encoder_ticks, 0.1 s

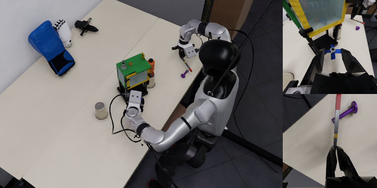R joints -68 -74 72 34 -13 -61 64, 259 -278 51, -6 4 -100, 55 84 0, 8. L joints -46 70 -59 5 -59 -6 -41, 310 103 94, 33 -84 -42, -93 -35 -3, 42. Camera -96 729 1237, 29 -48 -83, -85 -52 0
1269,1203,2871,2432,1904,1356,2774,8,1520,2849,1378,2109,1378,1985,1584,42

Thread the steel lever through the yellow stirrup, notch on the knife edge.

1292,1140,2882,2275,2067,1665,2847,0,1428,2972,1426,1971,1256,2150,1609,0
